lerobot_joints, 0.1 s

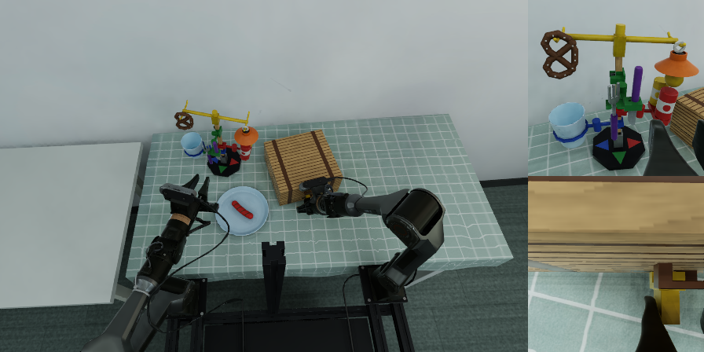R joints 42 97 -35 -60 15 81, 271 -125 24, 48 10 -87, 19 -98 -1, 31. L joints -17 43 -18 3 -10 -2, 258 210 256, 94 -32 -15, -33 -94 -5, 23. Camera -155 49 981, 50 -1 -87, -7 -100 -2
{"right_j1.pos": 41.6, "right_j2.pos": 97.5, "right_j3.pos": -35.0, "right_j4.pos": -59.8, "right_j5.pos": 15.0, "right_j6.pos": 80.9, "right_grip.pos": 31, "left_j1.pos": -16.9, "left_j2.pos": 42.9, "left_j3.pos": -17.6, "left_j4.pos": 2.7, "left_j5.pos": -10.4, "left_j6.pos": -2.3, "left_grip.pos": 24}

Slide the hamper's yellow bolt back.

{"right_j1.pos": 40.0, "right_j2.pos": 96.3, "right_j3.pos": -34.1, "right_j4.pos": -61.1, "right_j5.pos": 14.8, "right_j6.pos": 80.1, "right_grip.pos": 32, "left_j1.pos": -16.9, "left_j2.pos": 42.9, "left_j3.pos": -17.6, "left_j4.pos": 2.7, "left_j5.pos": -10.4, "left_j6.pos": -2.3, "left_grip.pos": 24}
